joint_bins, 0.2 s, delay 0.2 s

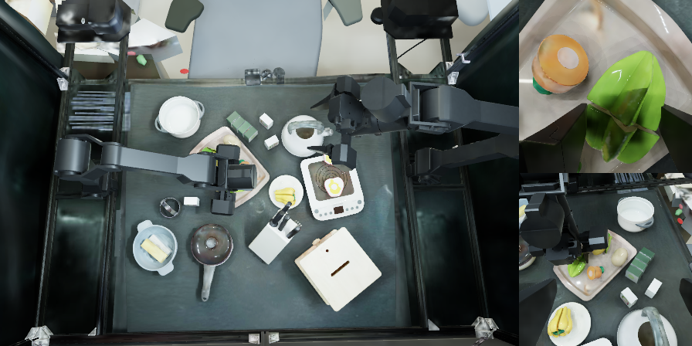R joints -1 69 77 -46 0 1, 53 -113 300, 12 78 -62, 99 -16 -1, 86. L joints -12 106 71 -44 -8 6, -3 86 35, 12 -20 -97, -98 14 -15, 44. Camera -189 17 1000, 21 -1 -98, -5 -100 0

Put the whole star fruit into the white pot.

128 128 128 128 128 128 255 128 126 132 122 128 128 60
